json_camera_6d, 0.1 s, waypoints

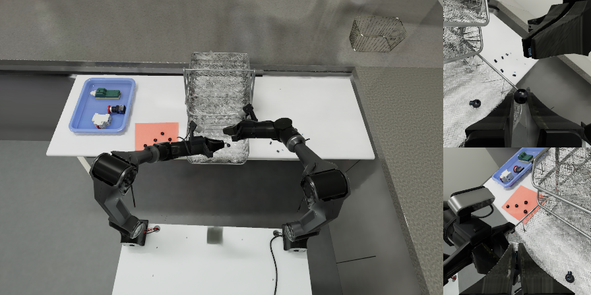R 18 -64 909, -86 -3 51, 48 -42 77, 2. L -4 -14 942, 92 -12 37, 39 39 -83, 14. Camera 978, 0 -48 -88
{"right": {"position": [0.018, -0.064, 0.909], "rotation": [-0.195, -0.908, -0.370, 0.477, -0.417, 0.773], "gripper": 0.002}, "left": {"position": [-0.004, -0.014, 0.942], "rotation": [0.046, -0.911, -0.409, 0.389, 0.394, -0.833], "gripper": 0.014}}

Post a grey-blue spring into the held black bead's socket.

{"right": {"position": [0.013, -0.055, 0.910], "rotation": [-0.156, -0.914, -0.373, 0.448, -0.403, 0.798], "gripper": 0.000}, "left": {"position": [0.001, -0.026, 0.925], "rotation": [0.004, -0.906, -0.424, 0.333, 0.401, -0.854], "gripper": 0.000}}
